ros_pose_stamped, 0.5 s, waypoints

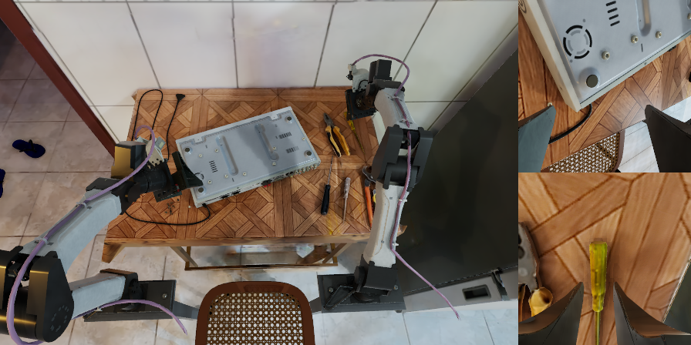R 573 -380 37, 53 11 -84, 23 -97 1, 28. L 281 168 99, 49 -53 -69, 2 -78 62, 87. Camera -85 -13 856, 47 -3 -88, -3 -100 1
right_pose: {position: {x: 0.5730, y: -0.3796, z: 0.0374}, orientation: {x: -0.953, y: -0.111, z: -0.281, w: 0.027}}
right_gripper: {position: 0.0284}
left_pose: {position: {x: 0.2806, y: 0.1676, z: 0.0987}, orientation: {x: 0.914, y: 0.093, z: 0.238, w: 0.315}}
left_gripper: {position: 0.0870}

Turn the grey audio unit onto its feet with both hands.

right_pose: {position: {x: 0.5637, y: -0.3862, z: 0.0498}, orientation: {x: -0.961, y: -0.103, z: -0.254, w: 0.027}}
right_gripper: {position: 0.0294}
left_pose: {position: {x: 0.2806, y: 0.1676, z: 0.0987}, orientation: {x: 0.914, y: 0.093, z: 0.239, w: 0.314}}
